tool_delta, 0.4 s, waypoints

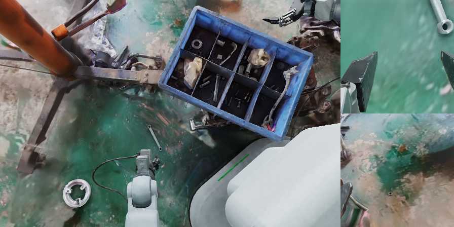R 361 751 514, -71 59 39, 50 3 86, 101. L -96 1046 -29, -2 94 34, 100 -1 8, 57. Camera 1120, 0 99 16, 100 0 0

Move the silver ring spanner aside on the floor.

L594527539516501455501
